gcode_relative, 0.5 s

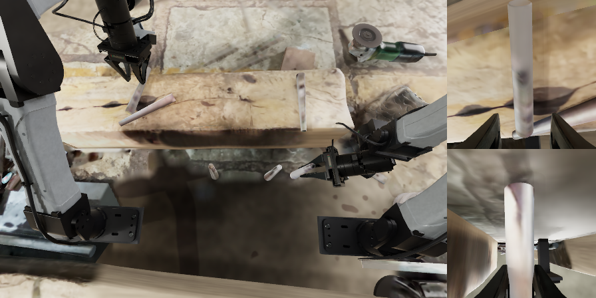R 156 -207 -68, -9 80 -59, -99 -11 0, 19. L 366 259 50, -36 7 -93, -20 -98 1, 38. Camera 47 2 533, 27 3 -96, 4 -100 -2

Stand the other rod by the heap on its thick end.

T1 G91 G1 X-0.2 Y-1.8 Z-3.9 A-0.8 B-0.3 C0.3 S0.0
T2 G91 G1 X-7.8 Y1.1 Z-17.7 A0.4 B1.5 C0.0 S37.4
